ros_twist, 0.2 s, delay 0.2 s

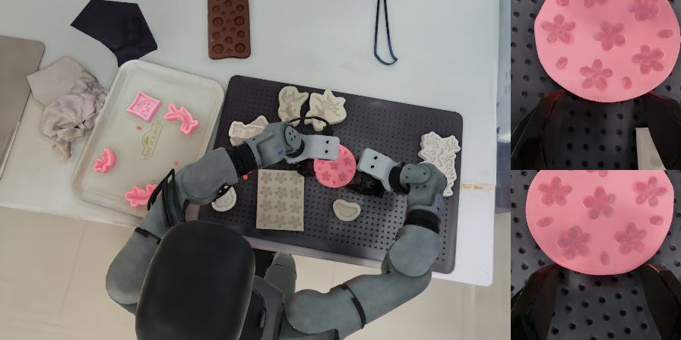R 311 -235 18, 11 59 -80, 98 -21 -2, 57. L 320 -135 20, 2 -56 -83, -100 -6 2, 57. Camera 107 -36 774, 21 4 -98, 21 -98 0

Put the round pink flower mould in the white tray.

right_twist: {linear: {x: 0.001, y: -0.007, z: 0.097}, angular: {x: 0.00, y: 0.00, z: 0.00}}
right_gripper: {position: 0.054}
left_twist: {linear: {x: 0.004, y: -0.003, z: 0.094}, angular: {x: 0.00, y: 0.00, z: 0.00}}
left_gripper: {position: 0.055}
